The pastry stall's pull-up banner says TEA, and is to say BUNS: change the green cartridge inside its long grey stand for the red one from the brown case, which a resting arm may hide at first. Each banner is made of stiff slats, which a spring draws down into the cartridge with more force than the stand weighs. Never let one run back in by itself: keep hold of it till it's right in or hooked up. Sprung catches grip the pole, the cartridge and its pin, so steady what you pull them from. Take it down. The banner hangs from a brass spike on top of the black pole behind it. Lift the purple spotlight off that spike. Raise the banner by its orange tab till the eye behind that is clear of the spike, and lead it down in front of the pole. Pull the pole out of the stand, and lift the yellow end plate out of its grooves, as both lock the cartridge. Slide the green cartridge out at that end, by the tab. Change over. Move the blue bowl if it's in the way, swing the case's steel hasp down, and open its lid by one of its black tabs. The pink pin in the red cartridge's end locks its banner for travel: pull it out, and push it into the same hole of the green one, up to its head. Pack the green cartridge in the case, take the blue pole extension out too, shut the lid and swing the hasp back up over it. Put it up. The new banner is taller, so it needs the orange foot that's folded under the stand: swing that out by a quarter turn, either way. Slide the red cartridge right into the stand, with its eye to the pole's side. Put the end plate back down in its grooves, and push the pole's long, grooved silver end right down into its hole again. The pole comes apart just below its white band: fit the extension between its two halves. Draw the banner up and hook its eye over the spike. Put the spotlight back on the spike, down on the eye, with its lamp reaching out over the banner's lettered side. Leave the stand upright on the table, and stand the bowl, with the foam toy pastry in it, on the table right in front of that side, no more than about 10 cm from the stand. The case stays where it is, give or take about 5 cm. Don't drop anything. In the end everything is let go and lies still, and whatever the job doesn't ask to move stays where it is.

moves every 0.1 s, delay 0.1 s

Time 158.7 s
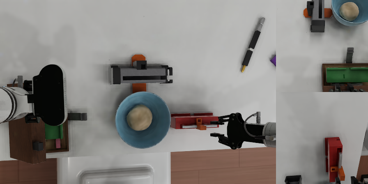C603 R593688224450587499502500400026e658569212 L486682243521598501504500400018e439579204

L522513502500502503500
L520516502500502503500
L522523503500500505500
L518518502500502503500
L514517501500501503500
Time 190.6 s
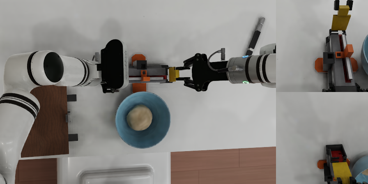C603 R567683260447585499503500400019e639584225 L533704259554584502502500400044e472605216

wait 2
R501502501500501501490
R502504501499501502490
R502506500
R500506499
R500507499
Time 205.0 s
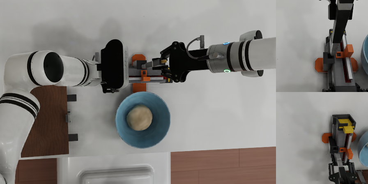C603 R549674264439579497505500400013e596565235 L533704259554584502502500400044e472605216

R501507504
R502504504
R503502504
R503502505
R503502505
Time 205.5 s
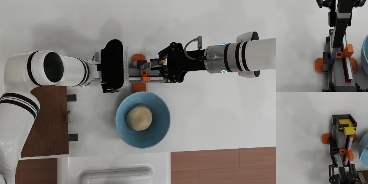C603 R548676264438579498504500400013e596567235 L533704259554584502502500400044e472605216

R503501503
R502501501
R501500501
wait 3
R501502501
R502504501500501499490
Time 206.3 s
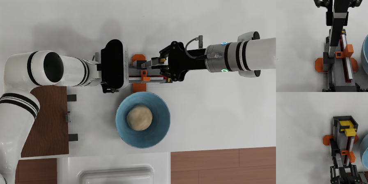C603 R549677265439579499503501400013e596568235 L533704259554584502502500400044e472605216

R502506499
R501507498
R501507499
R501508498
R501510497
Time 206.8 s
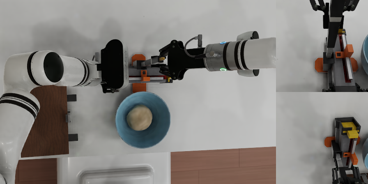C603 R549678266439579499502501400013e596569235 L533704259554584502502500400044e472605216

R500500500500500500490
R500500500
hold
hold
hold
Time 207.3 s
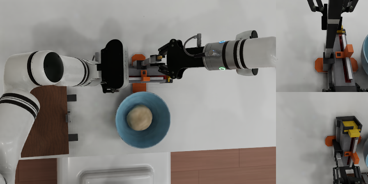C603 R549678267439579500502501400013e597570235 L533704259554584502502500400044e472605216

hold
R500499499
R500497499
R502498497500500502490
R503498497500499504490
R504500496499500503490
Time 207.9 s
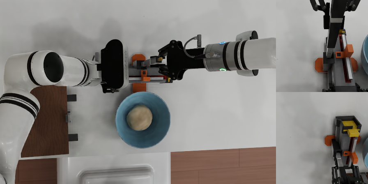C603 R549678266438578499503501400012e597569235 L533704259554584502502500400044e472605216

R502502498
R500503500
R499505500
R500507498
R501508499
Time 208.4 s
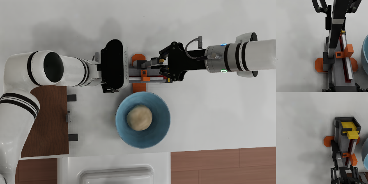C603 R549679265437577499503501400012e599572235 L533704259554584502502500400044e472605216

R500508500
R500505500
R501505500
R501507500
R500506500
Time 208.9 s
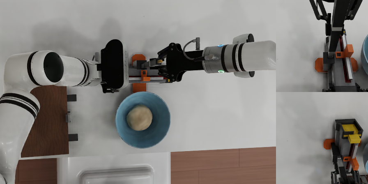C603 R549682265437577499503501400012e599575235 L533704259554584502502500400044e472605216

R500506500
R500506500
R500505500
R501505500
R500507500
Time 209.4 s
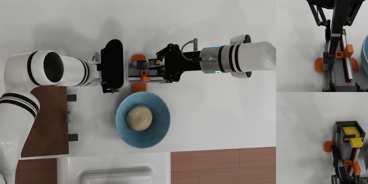C603 R549685265437577499503501400012e600579234 L533704259554584502502500400044e472605216

R500506500
R500506500
R501507500
R501505500
R500505500
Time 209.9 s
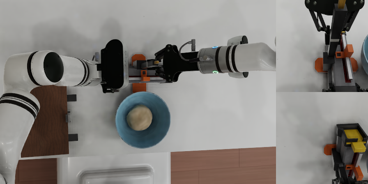C603 R549689265437577499503501400012e600583233 L533704259554584502502500400044e472605216

R500507500
R500506500
R501503499
R500500500
hold
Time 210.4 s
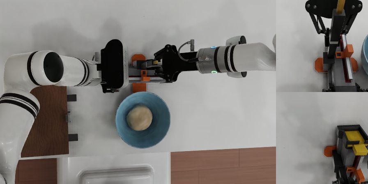C603 R549690265436577499503501400012e601585232 L533704259554584502502500400044e472605216

R500499500
hold
hold
hold
hold
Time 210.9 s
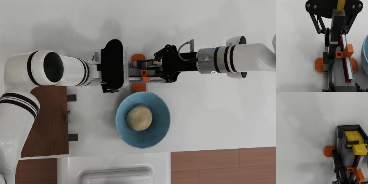C603 R549690265437577499503501400012e601584233 L533704259554584502502500400044e472605216

R501500500500499500516 L500500499500500500516
R501500500500499500516 L500500499500500500516
R500500500500500501513 L500500500500500500514
L499500502
hold
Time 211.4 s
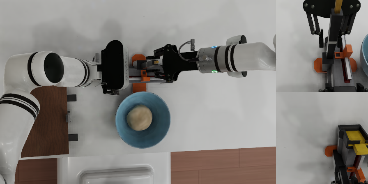C603 R549690265436577499504501400027e601585232 L533704258554584501502500400058e472605216

hold
hold
hold
hold
R511490500 L488489500
R521480501 L477479499
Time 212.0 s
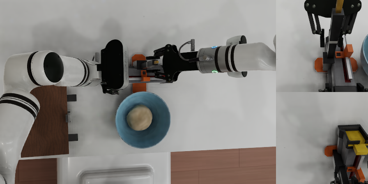C603 R550689265436577498504501400027e602584233 L533703258554584501502500400059e470604216

R521466506501501502500 L463478496500500505500
R515458506501501505500 L459479492500501510500
R505460505500502506500 L460481490502503514468
R498467504500501505500 L462485490502503515468
R494474502500500504500 L470488492502503513479
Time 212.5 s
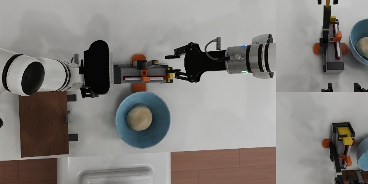C603 R557674265432573498503500400027e607570236 L516693255541591501502501400040e456594215

R497486503 L471487493501503513495
R499495502 L468486491501503514500
R500498501 L470487493501503513500
R500498501 L470488491501503513500
R500498502 L467487490501502514500
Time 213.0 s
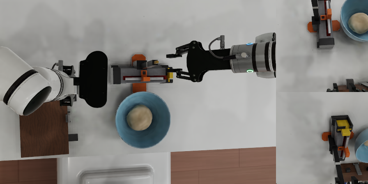C603 R556669265430571498503500400027e607567236 L501687251519598502497503400027e450583217

R499498502 L471489491501503513500
R499499502 L471492492501503513500
R500499501 L467494490501502515500
L472495491501502513500
L473498491501503512500
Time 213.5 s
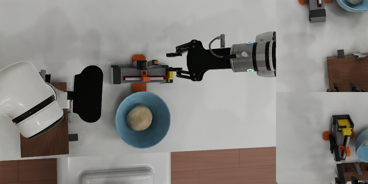C603 R556669265430571498503501400027e607566236 L486683247497600504494504400027e449576218

L468500488501502514500
L472501489500502513500
L476504490500503512500
L471507489501502514500
L474507488500502512500
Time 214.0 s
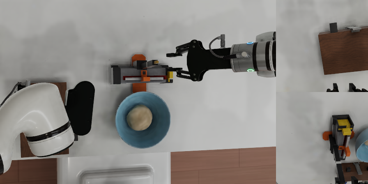C603 R556669265430571498503501400027e607566236 L470684242472596507489504401027e451576220

L477509488500502511500
L472512487500502513500e505528493
L474512486499502513500e503531489
L475514484500501512500
L475514486500501512500
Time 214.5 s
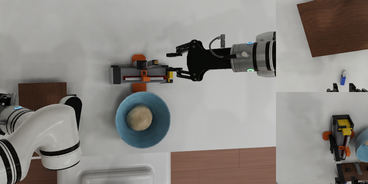C603 R556669265430571498503501400027e607566236 L456688237451587510485503401027e454586218

L476511487499501511500
L486507493500501507500e501522485
L490509495500500504500e498523481
L491513493500499502500
L492512494500499502500
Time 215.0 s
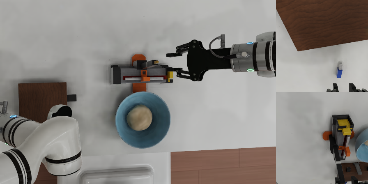C603 R556669265430571498503501400027e607566236 L447693234440579512482501402027e456597213

L494510497
L496508498500500502500e501514487
L495506498e500515485
L496508494
L495507496500499501500
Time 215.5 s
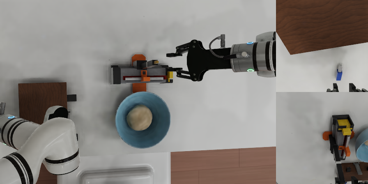C603 R556669265430571498503501400027e607566236 L444697234438577512482501402027e456602209

L496506498
L498504498e501507492
L499501498e501506493
L499501496
L499500498
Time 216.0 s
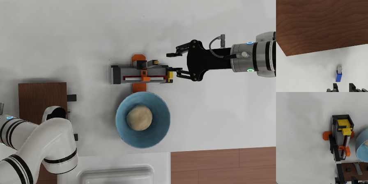C603 R556669265430571498503501400027e607567236 L443699233437577512483501402027e457604206

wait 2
R493508500 L491510500500500501500
R487514499500501501500 L484517501
R485516497 L484517500
R492511497 L491510500
R494508498 L493509500e501507490
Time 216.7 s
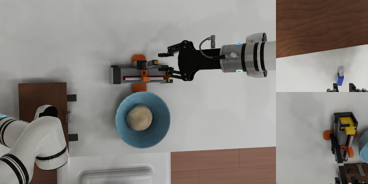C603 R552673265429571499503501400027e606570236 L438705234436576512483501401027e457606205

R494508499 L493510501e501508489
R494507498 L493510498499500500500
R495506498 L495507500
R497504499 L496504500
R497504499 L496504500
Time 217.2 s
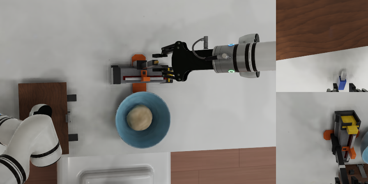C603 R549675265429571499503501400027e604573236 L435708234436576512482500402027e457608202

R496505499 L496506500
R495506498 L496506500
R495506498 L496506500e502505494
R497505498499500500474 L497504500500500500473e501504494
R499503499499500500474 L499502499500500500473
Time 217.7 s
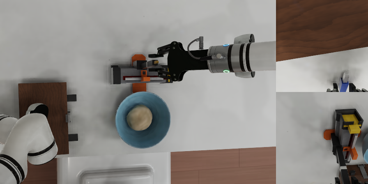C603 R547677265429571499503501400021e604575235 L433711235436576512482500402021e458609201

R500502498500500500485 L501500500500500500486
R501502498500500500488 L501500500500500500489
R501502500500501500488 L500500500500500500489
R501502500500500500488 L501500500500500500489
R501502499
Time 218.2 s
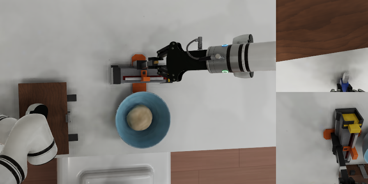C603 R547677265429570499503501400013e604576235 L433711234436576512482500402013e458609200

R501501498
R501501498
hold
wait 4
R501497500 L500485501
R501494500 L501470501
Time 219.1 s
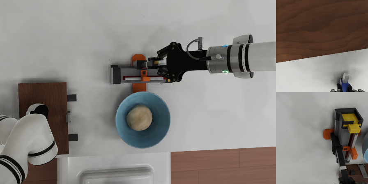C603 R547677265429570499503501400013e604575235 L433710234436576512482500402013e457609200

R500492501 L498469500
R499490501 L506472502500499496490
R499489501 L516472505500499492490
R498489502 L517472508500500492490
R498489502 L521477508499499490490
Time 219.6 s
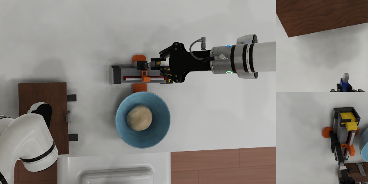C603 R548674265429571499503501400013e603571236 L439696236442581511483502402013e450601201

R499489502 L527482509499499488490
R499488502 L529483511500499488490
R498492501 L516490506500499493490
R504491501 L516490507500499492490
R510489501 L525487507498499489490
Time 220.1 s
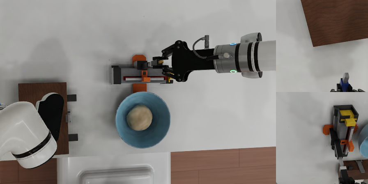C603 R548670265429571499503501400013e604567236 L451688240458590509485503401013e446594204

R514488503 L531483512500499487490
R508492502 L518489507500499492490
R511492502 L517490506499499492490
R516489501 L525487507499499489490
R521488503 L530484512500499488490
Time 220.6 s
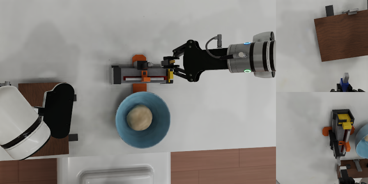C603 R553667265429570499503501400013e606564236 L462682242473596507487503401013e444590205

R513493501 L517490506500500493490e498490505
R513493501 L518491507500499492490e498490504
R517490501 L526488507499498489490
R521488503 L532485512500498487490
R512492502 L531488511499499487490
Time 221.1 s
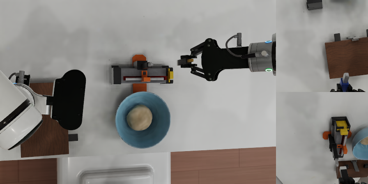C603 R563662265429571499503501400013e611561236 L477675247494600506490505401013e444586207

R504496501 L532489511499499487490
L533490510499498487490
L534492510499498486490
L535494510500499486490
L535494510500499487490
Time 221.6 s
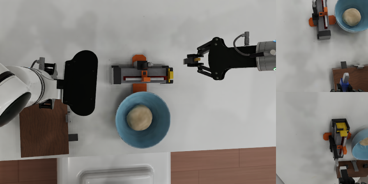C603 R565661266429571499503501400013e613560236 L493670252515599504493505400013e445586209

L536496509499498487490
L536497510499498486490
L537498509499499486490
L537499509499498486490
L538499509499498486490
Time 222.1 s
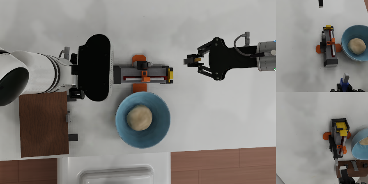C603 R565660266429570499503501400013e613560236 L512668257540592503497505400013e450592210

L537499509499499486490e512510505
L522499505499499492490e507504504
L522500506499498492490
L531500508499499489490
L538499509499499486490
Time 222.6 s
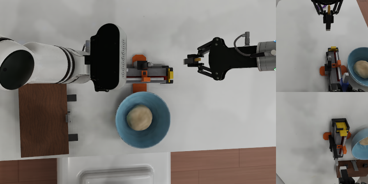C603 R565660266429570499503501400013e613560236 L527668260556583503499504400013e455597212

L523499506499499491490
L520500505498498492490
L524499507499499491490
L526499506499499491490
L522498505499499492490
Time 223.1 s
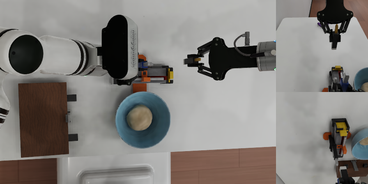C603 R565660266429570499503501400013e613560236 L541668263569572502501502400013e462602213

L517499504500499494490
L511503503500499496490
L506506502
L504507502
L504505502500499498490
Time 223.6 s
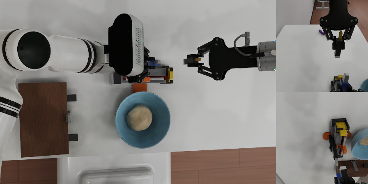C603 R565660266429570499503501400013e613560236 L546670264574567502502501400013e466605214

L504505502
L503506501
L503505501499500498490
L502502501
hold
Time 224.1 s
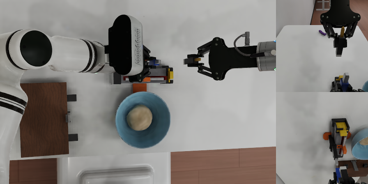C603 R565660266429570499503501400013e613560236 L548673265576565502502501400013e469606214

hold
hold
hold
hold
L501503500
L501506499
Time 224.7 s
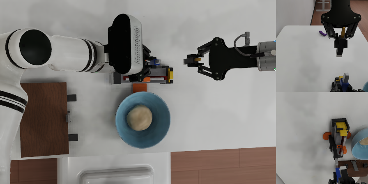C603 R565660266429570499503501400013e613560236 L548673265576565502502500400013e470606215

L501506499500501499490
L500505500
L500505500
L501506500
L501507500
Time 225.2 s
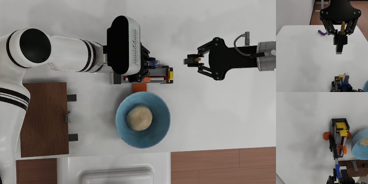C603 R565660266429570499503501400013e613560236 L548675265577564501501501400013e472606215

L500505500
L500505500
L500506501
L500506501
L500506500
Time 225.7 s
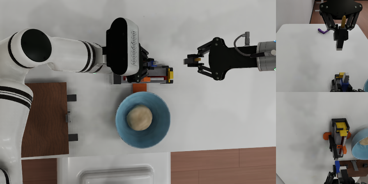C603 R565660266429570499503501400013e613560236 L548678265577564501501501400013e474607216

L500506500
L500506500
L501503501
hold
hold
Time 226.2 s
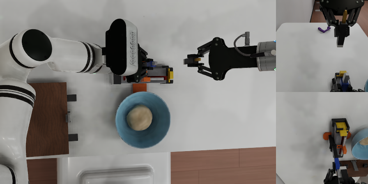C603 R565660266429570499503501400013e613560236 L548681265577564501501500400013e475607216

hold
hold
L499500500500500500515
L499500500500500500515
L500500500500500500512
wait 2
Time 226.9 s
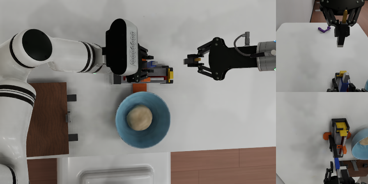C603 R565660266429570499503501400013e613560236 L548681265577564501501501400026e475607216

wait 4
L486493499
L473486498500500501500
L478491500
R485496499499501500490 L480504496500499506533
R471491498 L475512490499499511533
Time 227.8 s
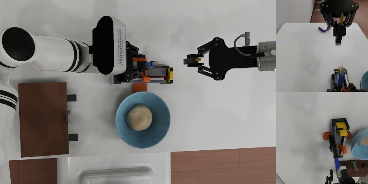C603 R564660266429570499502501400013e612559236 L542677264576565501502500400032e469606215

R469489498 L475513491500500511521
R472491497 L476515492501501512505
R472493497499500499490 L474518490500500514500
R475493498 L478515491500500512500
R487501499 L489516496501501507500
